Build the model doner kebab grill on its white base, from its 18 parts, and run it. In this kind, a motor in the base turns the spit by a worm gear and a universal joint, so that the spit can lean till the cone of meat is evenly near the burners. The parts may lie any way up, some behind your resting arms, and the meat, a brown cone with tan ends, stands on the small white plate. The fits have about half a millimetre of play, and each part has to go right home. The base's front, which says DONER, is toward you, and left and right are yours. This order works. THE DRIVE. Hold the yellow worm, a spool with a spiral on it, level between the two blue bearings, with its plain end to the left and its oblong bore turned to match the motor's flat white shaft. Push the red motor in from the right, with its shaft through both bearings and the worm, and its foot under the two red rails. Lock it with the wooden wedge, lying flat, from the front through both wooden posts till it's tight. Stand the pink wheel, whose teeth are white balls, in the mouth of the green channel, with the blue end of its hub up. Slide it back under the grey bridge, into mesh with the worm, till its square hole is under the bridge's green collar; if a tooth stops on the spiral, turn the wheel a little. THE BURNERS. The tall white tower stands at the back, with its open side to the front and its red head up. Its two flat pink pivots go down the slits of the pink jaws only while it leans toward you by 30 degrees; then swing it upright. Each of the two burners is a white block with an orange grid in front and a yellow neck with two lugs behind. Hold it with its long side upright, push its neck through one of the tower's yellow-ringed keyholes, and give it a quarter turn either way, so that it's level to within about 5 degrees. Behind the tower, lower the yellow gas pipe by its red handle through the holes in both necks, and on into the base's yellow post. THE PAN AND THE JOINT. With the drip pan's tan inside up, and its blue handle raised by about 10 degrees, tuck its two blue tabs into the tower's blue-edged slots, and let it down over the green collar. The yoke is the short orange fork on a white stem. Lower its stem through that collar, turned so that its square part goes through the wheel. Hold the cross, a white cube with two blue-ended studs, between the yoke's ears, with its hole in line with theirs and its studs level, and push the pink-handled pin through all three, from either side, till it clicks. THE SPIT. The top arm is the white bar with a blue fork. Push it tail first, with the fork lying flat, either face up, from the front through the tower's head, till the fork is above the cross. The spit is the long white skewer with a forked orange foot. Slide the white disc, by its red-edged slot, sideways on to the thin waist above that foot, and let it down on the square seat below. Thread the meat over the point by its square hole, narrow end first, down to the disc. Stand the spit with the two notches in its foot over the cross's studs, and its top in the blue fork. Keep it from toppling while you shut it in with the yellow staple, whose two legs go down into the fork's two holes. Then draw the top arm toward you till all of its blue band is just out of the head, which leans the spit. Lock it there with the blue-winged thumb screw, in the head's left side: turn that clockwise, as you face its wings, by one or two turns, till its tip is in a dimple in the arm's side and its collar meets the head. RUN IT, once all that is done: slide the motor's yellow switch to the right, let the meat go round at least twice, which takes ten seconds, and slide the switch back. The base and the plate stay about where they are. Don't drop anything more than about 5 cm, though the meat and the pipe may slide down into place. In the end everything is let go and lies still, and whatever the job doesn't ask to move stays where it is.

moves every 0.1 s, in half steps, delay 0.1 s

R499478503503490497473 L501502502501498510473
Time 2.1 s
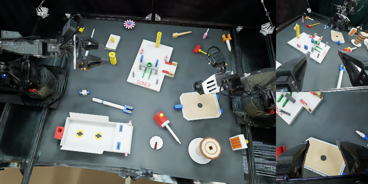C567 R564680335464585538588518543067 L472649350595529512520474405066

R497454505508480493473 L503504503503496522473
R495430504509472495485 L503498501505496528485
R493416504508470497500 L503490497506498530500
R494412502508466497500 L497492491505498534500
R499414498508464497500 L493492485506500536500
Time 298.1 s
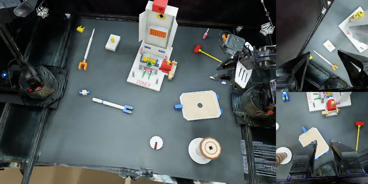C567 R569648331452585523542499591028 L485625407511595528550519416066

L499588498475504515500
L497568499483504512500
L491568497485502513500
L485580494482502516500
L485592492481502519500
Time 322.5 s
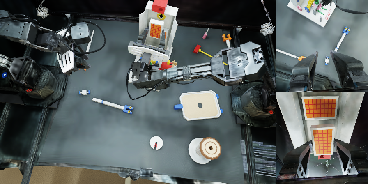C567 R518644377529498596404502529050 L457648340551585514525500403027

R508478510
R506476506
R506478506
R506478506
R505484509
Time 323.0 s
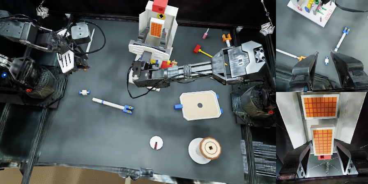C567 R518643378529498596404501529050 L457648340551585514525500403027

R501490504
R501496502
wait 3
R503500503
R504500507
R504500511
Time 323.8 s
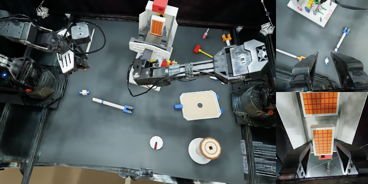C567 R519641379529498596404500529050 L457648340551585514525500403027

R504498513
R505500509
hold
hold
hold
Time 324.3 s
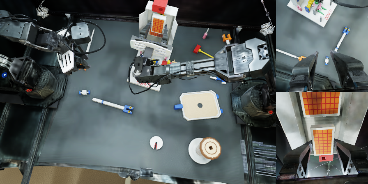C567 R520641381529498596404500529050 L457648340551585514525500403027

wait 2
R499502503500502500490
R502500506
R503500509
R502500512
R504500513
R504500513
R503500516
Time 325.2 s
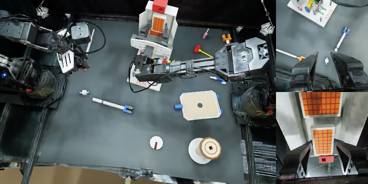C567 R520641382530498595404500530050 L457648340551585514525500403027

R505500515
R505498515
R505498515
R504500513
R504500513
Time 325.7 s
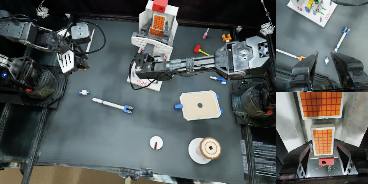C567 R521641385530498595405500530050 L457648340551585514525500403027

R505500515
R504498513
R504500511
R503498509
R501498510
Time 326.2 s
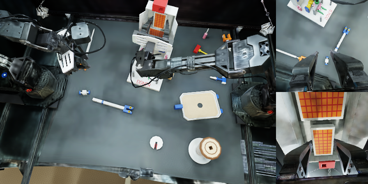C567 R522641387530499595405500530050 L457648340551585514525500403027

R503498509
R503498509
R504498511
R503498509
R503498508
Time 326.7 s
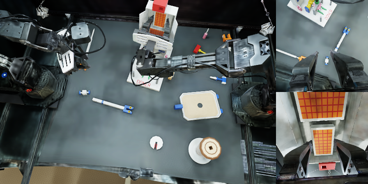C567 R522641388530499595405500530050 L457648340551585514525500403027

R501498504
R501498504
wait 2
R501500502511500534490
R501500502523498568490
R499500503529498587490
R498500501529498592490
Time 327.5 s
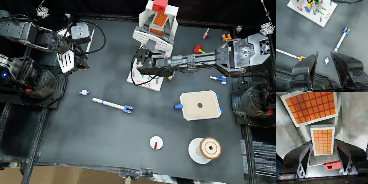C567 R523641388529498596408472528050 L457648340551585514525500403027

R500500500529500592490
R498500501529500594490
R497500499529500594490
R498502501531500593490
R498502501531500593490
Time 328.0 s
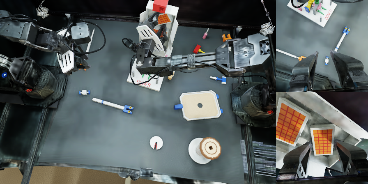C567 R523641388530498595453413513050 L457648340551585514525500403027

R496502499531498593490
R497500499520500559490
R497500499509500527490
R497500499501500508490
hold
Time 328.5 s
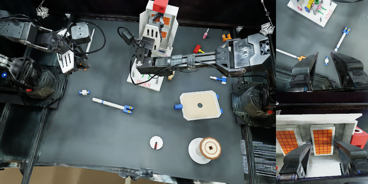C567 R523641388530498595497400498050 L457648340551585514525500403027

hold
hold
R496500499
hold
hold
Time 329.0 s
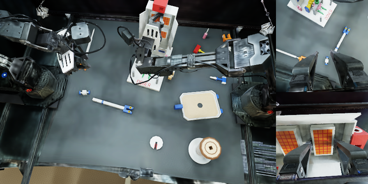C567 R523641388530498595499400499050 L457648340551585514525500403027

hold
hold
hold
R500500500502500499518
R500500500502500499518
R500500500502500499515
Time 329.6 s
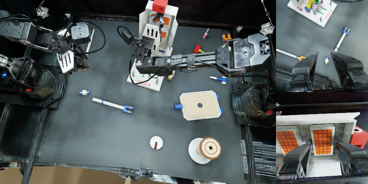C567 R523641388530498595500400498057 L457648340551585514525500403027

R499506498
R500504500
R500504500
R500504500
R500506500
hold
R500504500
R500504500
hold
R500504500
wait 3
R492504471499500503500
R486506439
R480504435
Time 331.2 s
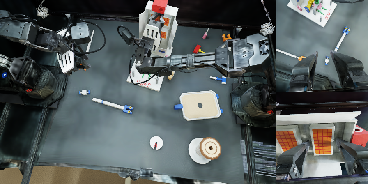C567 R523641387532498595500400498066 L457648340551585514525500403027

R485512431496490518500
R501520439494486532500
R513528445489484537500
R518526447488486540500
R526532451486488540500
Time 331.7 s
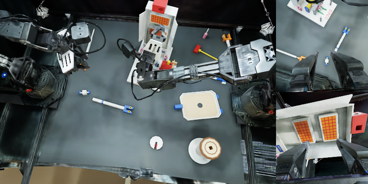C567 R522648374525507597518402502066 L457648340551585514525500403027

R530536452484490541500
R535540453484492541500
R537542452482494542500
R540542451482498540500
R545544451482500540500
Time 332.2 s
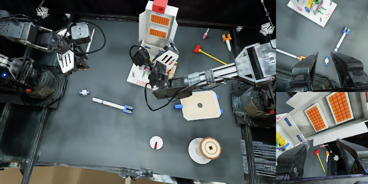C567 R529658365516524596549414514066 L457648340551585514525500403027

R550544454482504540500
R551542458481506538500
R551540462480510536500
R547538463482512535500
R546538468482514535500
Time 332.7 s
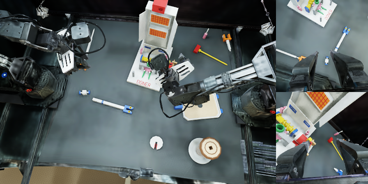C567 R539668357512541590575436519066 L457648340551585514525500403027

R544538468482516535500
R542536469482518535500
R545536470484518533500
R545536470485520530500
R545534470485520530500
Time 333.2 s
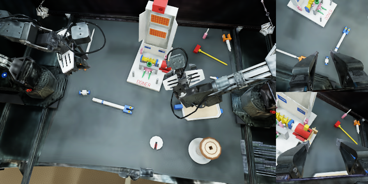C567 R548676351512555583592463511066 L457648340551585514525500403027

R543532477484524528500
R543530483486526528500
R539526504489530525500
R537520523490534520500
R534514552492538515500
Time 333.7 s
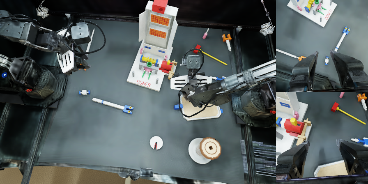C567 R555681348514565575599487493066 L457648340551585514525500403027

R534508571496542512500
R532506578497540511500
R527504580499538511500
R522506560498528507500
R520506554499524504500
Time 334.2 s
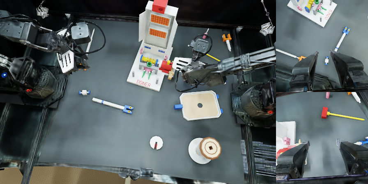C567 R561682364527569567593499463066 L457648340551585514525500403027

R521508550499522503500
R523508549499522503500
R518508536498516501500
R515514525498508501500
R510520518
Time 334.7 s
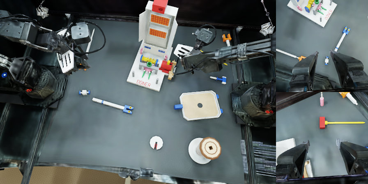C567 R564682373535570562586502449066 L457648340551585514525500403027

R512522517499502498500
R516520516
R517518513498502494500
R518518509498502494500
R518518509496502495500
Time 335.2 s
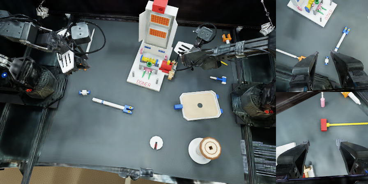C567 R565684377534571562585505447066 L457648340551585514525500403027

R515518508
R518518509498500494500
R516516505498500494500
R515516499498500494500
R514514497497500492500
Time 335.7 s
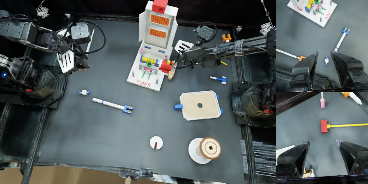C567 R566685379535571561584505446066 L457648340551585514525500403027

R514512497497498492500
R514512497498498494500
R512510498498498494500
R510508499
R508506497
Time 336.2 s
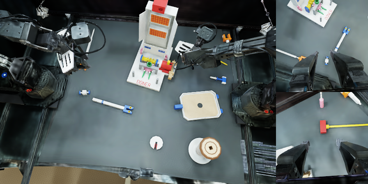C567 R567686379536571561584504446066 L457648340551585514525500403027

R506504498
hold
hold
hold
R509516514500500500470
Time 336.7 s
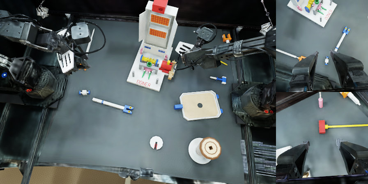C567 R567687379536571561585503447066 L457648340551585514525500403027

R515528525500500500470
R516534530500500500482
R509520520
R506516517
R506516513
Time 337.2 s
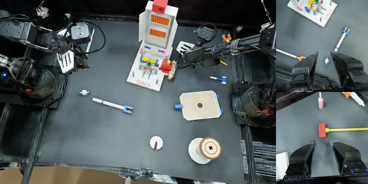C567 R570692383537571561585502447036 L457648340551585514525500403027

R506514513
R506512511
R503512509
R503512509
R505510509
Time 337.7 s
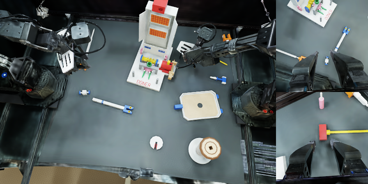C567 R571694385536571561585502447036 L457648340551585514525500403027

R502506506
R504506505
R504508505
R504508507
R502506506
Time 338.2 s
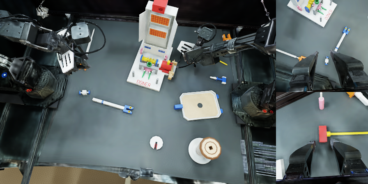C567 R572696387536571561585502447036 L457648340551585514525500403027

hold
hold
hold
hold
R500500500500502500464
R499502498500502500464
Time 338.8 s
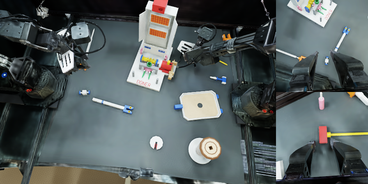C567 R572697387536571561585502447029 L457648340551585514526500403027

R502500499500502500478
R500500500500500500481
R500500500500500500481
R497498499500500500481
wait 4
R496458501497504505490
R495416504497506509490
R503400501489514516490
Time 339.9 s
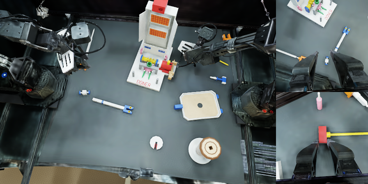C567 R573694386538571559584500446019 L457648340551585514526500403027

R513408496482520521490
R518422485475522525490
R515426480472520528490
R504428475473514532490
R500428475473512534490
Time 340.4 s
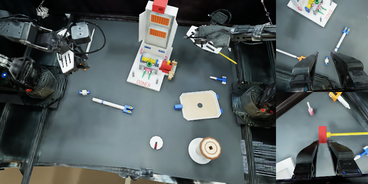C567 R577678383534585539576499435019 L457648340551585514526500403027

R490426472475506538490
R486424471475504540490
R478416473480498542490
R477416474482496542490
R473410475486492545490
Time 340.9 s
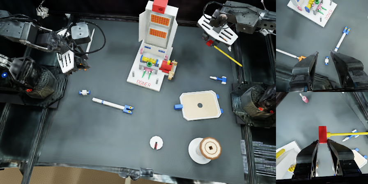C567 R576665375512598519574504433019 L457648340551585514526500403027

R469406477488490546490
R465402482492488545490
R460402486494486544490
R451402498496484546490
R448404507496482546490
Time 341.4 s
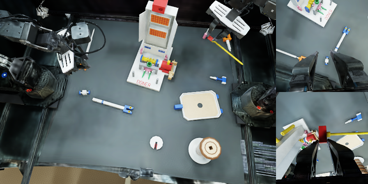C567 R570648370481598507576519438019 L457648340551585514526500403027

R444402517498480545490
R444402523500480544490
R447404530502480544490
R450404534504480543490
R453402537508480544490
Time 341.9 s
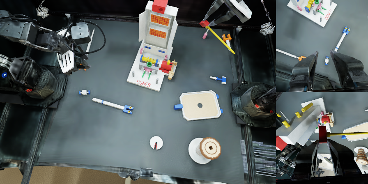C567 R560629373452587498576541449019 L457648340551585514526500403027

R457402535510480543490
R461402534513478544490
R465402533515478544490
R462410532514476542490
R459418529511476540490
